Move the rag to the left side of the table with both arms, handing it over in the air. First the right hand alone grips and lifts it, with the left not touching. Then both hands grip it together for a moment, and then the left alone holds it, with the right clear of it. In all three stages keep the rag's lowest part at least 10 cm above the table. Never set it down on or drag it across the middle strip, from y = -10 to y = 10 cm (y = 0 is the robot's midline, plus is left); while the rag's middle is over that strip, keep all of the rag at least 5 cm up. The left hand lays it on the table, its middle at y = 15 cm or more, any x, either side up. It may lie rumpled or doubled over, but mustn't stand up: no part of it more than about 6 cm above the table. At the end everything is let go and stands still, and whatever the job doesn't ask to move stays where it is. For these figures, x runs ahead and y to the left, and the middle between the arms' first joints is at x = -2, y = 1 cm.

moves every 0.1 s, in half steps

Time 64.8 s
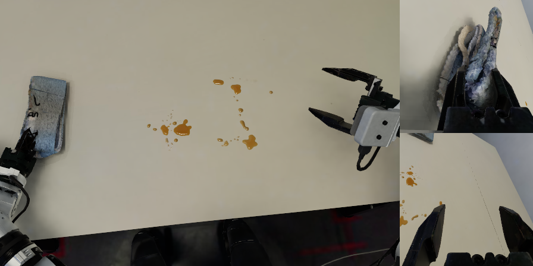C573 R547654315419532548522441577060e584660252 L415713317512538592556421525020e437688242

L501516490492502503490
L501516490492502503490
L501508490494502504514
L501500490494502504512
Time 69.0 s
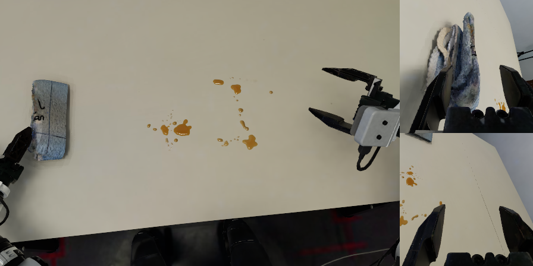C573 R547654315419532548522441577060e584660252 L415705313528527592555417507052e432681242

L504504500
L504504500
L504502502
L504502504
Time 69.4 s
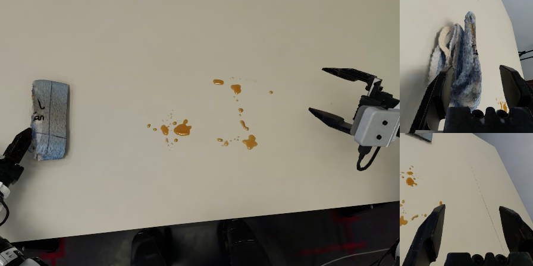C573 R547654315419532548522441577060e584660252 L415705313528528592556417508052e432681241

L504502504
L504502502
L504502502
L504502502
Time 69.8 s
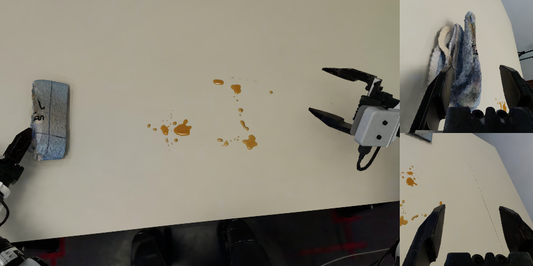C573 R547654315419532548522441577060e584660252 L415705313528527592555417508052e432681242

L504502504
L504502502
L504502502
L504502502
L504500504
L504502504
L504502504
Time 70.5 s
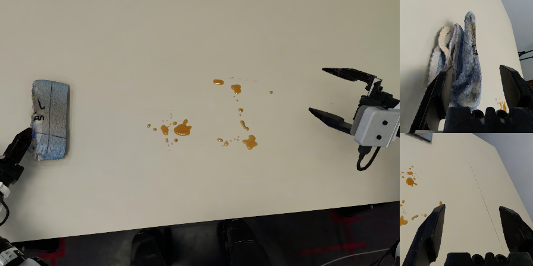C573 R547654315419532548522441577060e584660252 L415705313528527592555417508052e432681242

L504502502
L504502502
L504500502
L504502502
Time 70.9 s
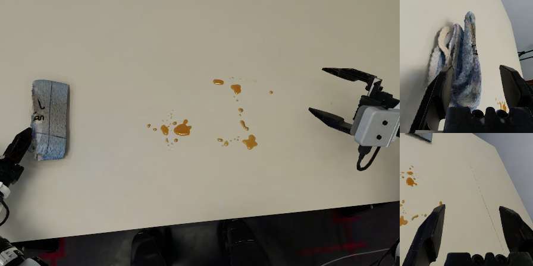C573 R547654315419532548522441577060e584660252 L415705313528527592555417508052e432681242

L504502502
L504502502
L504502502
L513508509
L523516514
L521514511
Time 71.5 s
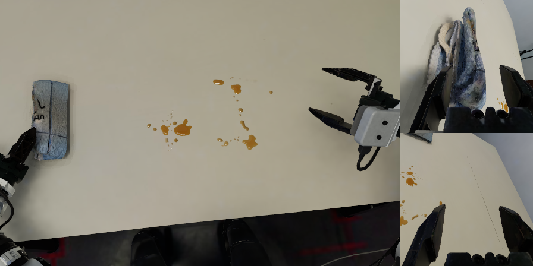C573 R547654315419532548522441577060e584660252 L417707314528528592555417509052e433683241

L519508511
L517508509
L521508509
L513504509
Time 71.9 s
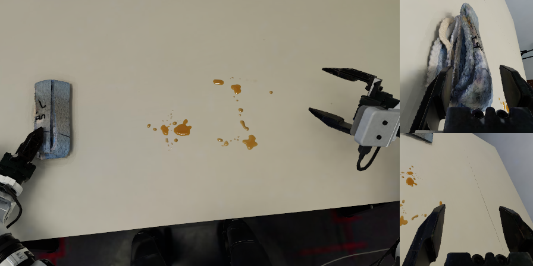C573 R547654315419532548522441577060e584660252 L419709314528528592556417509052e434685241

L514502507502500500492
L514506507502500500492
L518506507504502500483
L516508507502502500487
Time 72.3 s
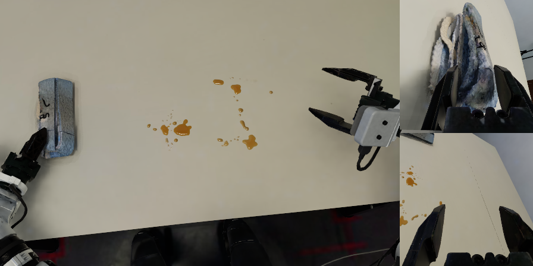C573 R547654315419532548522441577060e584660252 L421710315528528592556417508036e435687240

L512508505500502500493
L510506505500502500466
L508504503500500500467
L506504502500500500481
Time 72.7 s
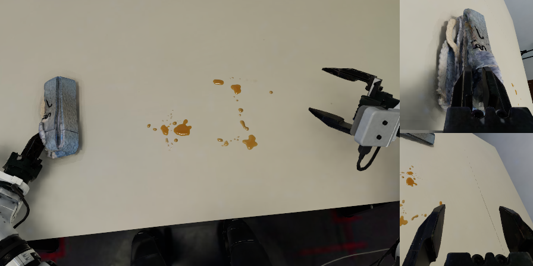C573 R547654315419532548522441577060e584660252 L422711315528527592556418508009e436688240

L506502502500502498491
L506502504500502498491
L506502502498502500491
L504502504
